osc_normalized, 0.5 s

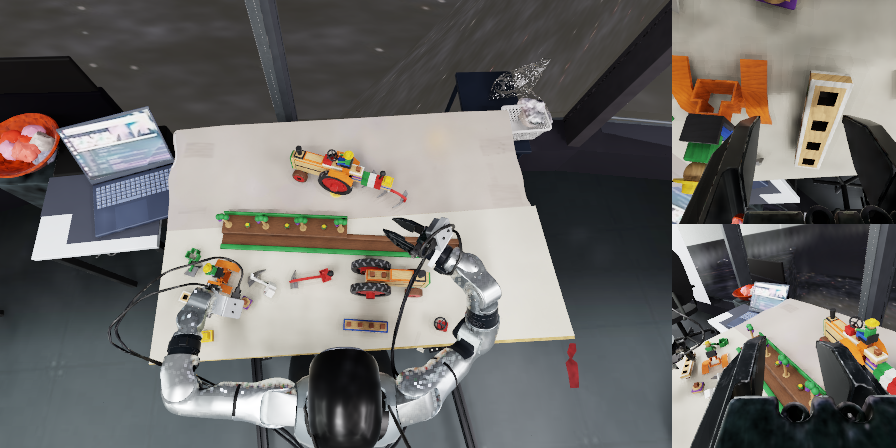R 345 -116 337, 61 79 -6, 78 -61 -14, 35. L 243 361 66, 17 17 -97, -94 32 -11, 53. Camera 77 4 1031, 37 1 -93, -3 -100 -2

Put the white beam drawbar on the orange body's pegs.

[0.000, 0.000, 0.000, 0.000, 0.000, 0.000, 0.18, -0.048, 0.069, -0.043, 0.118, 0.068, -0.080, -0.29]
